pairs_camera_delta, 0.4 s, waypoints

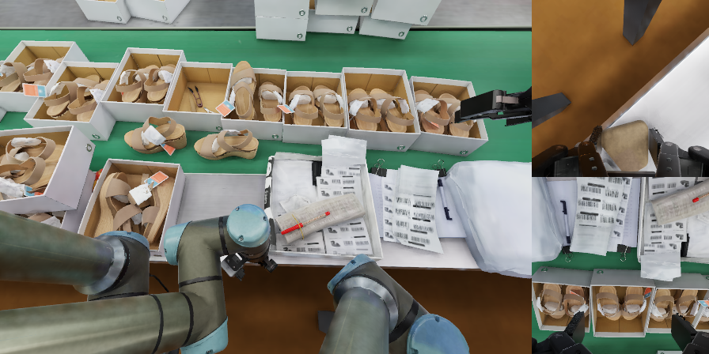R 385 -105 443, 2 -1 100, -100 -4 2, 87. L -26 228 720, 2 46 89, -71 -62 33, 50. Camera 757, -1 -46 -89

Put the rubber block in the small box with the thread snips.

R: grip=+1 | L: position x=-3 y=-27 z=-25 rotation rx=+0.0 ry=+0.1 rz=+0.0 grip=-40
